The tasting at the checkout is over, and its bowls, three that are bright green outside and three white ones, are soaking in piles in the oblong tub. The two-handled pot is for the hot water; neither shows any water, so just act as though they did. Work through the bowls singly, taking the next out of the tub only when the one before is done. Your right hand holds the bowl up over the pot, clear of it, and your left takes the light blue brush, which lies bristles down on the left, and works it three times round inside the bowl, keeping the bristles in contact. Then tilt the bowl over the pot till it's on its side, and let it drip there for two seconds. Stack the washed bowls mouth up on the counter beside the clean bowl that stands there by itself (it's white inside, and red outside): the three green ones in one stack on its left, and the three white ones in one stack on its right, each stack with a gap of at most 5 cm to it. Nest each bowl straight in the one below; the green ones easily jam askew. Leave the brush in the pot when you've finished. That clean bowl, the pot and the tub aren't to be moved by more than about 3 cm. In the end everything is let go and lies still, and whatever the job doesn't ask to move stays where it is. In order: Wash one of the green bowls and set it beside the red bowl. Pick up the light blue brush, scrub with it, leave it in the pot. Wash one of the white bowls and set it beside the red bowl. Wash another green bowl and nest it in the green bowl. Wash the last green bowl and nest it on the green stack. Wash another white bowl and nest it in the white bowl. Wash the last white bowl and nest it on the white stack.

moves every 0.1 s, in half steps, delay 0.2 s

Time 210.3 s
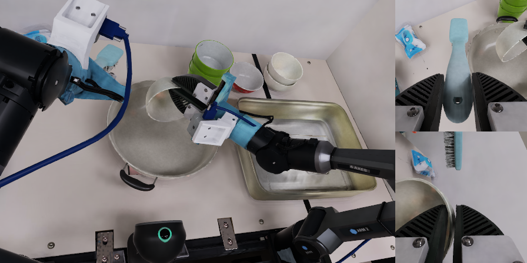C554 R529631365423510562514407533009 L487615344514575565597502477031

R510488479518496503492 L495488513
R510488479518498503492 L495490513
R508488479516498503492 L496490511
R508488479516498503492 L498490510
R509490485514498503492 L499492508
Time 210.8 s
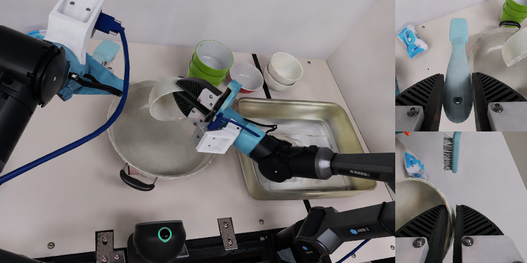C554 R530629361421502561516404524009 L487614345514574566598501479031

R508492491510498502492 L499496504
R505496495506500501492
R503498494
R503500494
R503502496
